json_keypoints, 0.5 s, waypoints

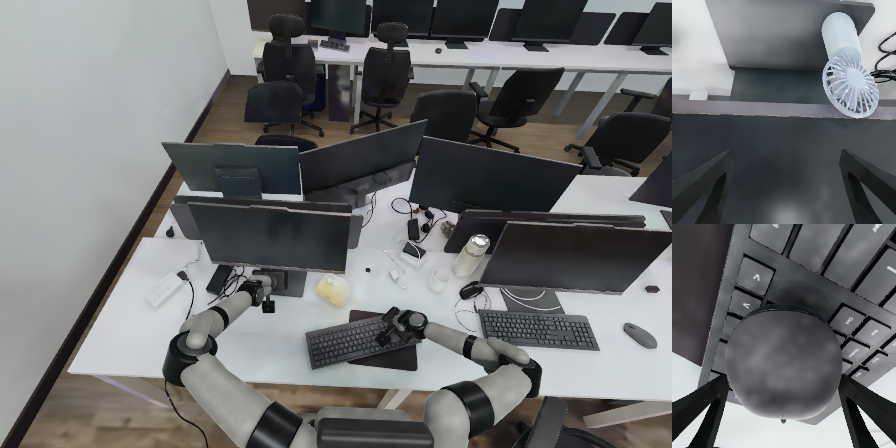R 396 -181 41, 11 -15 -98, 74 67 -2, 81. L 508 304 193, 68 3 -73, -6 100 -1, 76. Camera -50 76 1176, 64 1 -77, 5 -100 3
{"right": {"points": [382.5, -163.0, 159.3, 358.5, -214.5, 42.2, 433.3, -146.8, 40.6]}, "left": {"points": [426.8, 300.8, 281.3, 505.7, 352.3, 192.9, 511.0, 256.5, 193.9]}}

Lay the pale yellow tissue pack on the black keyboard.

{"right": {"points": [385.2, -162.7, 169.4, 361.8, -214.3, 51.8, 438.1, -145.0, 51.3]}, "left": {"points": [427.7, 299.3, 282.0, 505.3, 352.4, 193.2, 511.7, 256.1, 193.6]}}
